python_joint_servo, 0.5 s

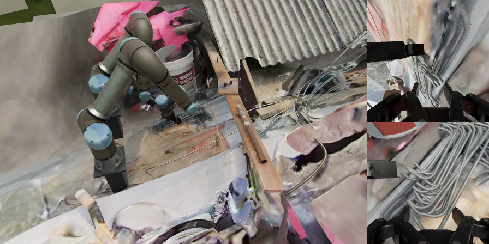R joints 109 -45 102 12 81 -26, 420 121 -47, 27 26 -93, 73 -68 3, 83. L joints 91 -45 142 -71 118 135, 413 226 -14, 79 -45 -41, -5 62 -78, 52. Camera 216 -903 1032, 18 67 -72, 97 -26 0
right.servo_j([1.902, -0.779, 1.788, 0.208, 1.413, -0.453])
right.gripper.move(0.083)
left.servo_j([1.594, -0.784, 2.481, -1.231, 2.062, 2.361])
left.gripper.move(0.052)

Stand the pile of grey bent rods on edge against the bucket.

right.servo_j([1.891, -0.786, 1.781, 0.230, 1.405, -0.479])
right.gripper.move(0.045)
left.servo_j([1.570, -0.777, 2.476, -1.235, 2.040, 2.350])
